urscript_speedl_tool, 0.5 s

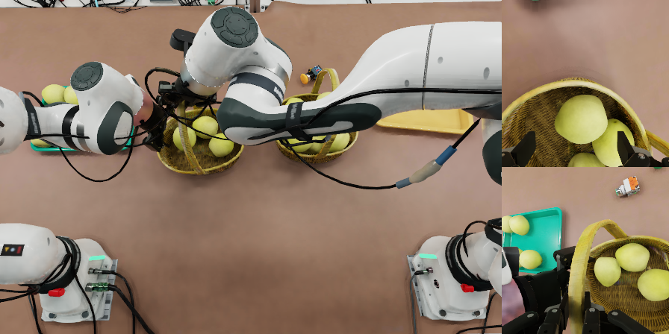R -181 660 415, -44 88 19, 90 44 6, 20. L -245 826 423, 21 97 15, 25 -20 95, 89. Camera 938, -1 94 35, 100 1 0

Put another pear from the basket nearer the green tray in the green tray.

speedl(in_tool([0.000, 0.000, 0.000, 0.00, 0.00, 0.00]), a=5) # right
rq_move(255) # right
speedl(in_tool([0.000, -0.001, 0.003, 0.00, 0.00, 0.00]), a=5) # left
rq_move(0) # left
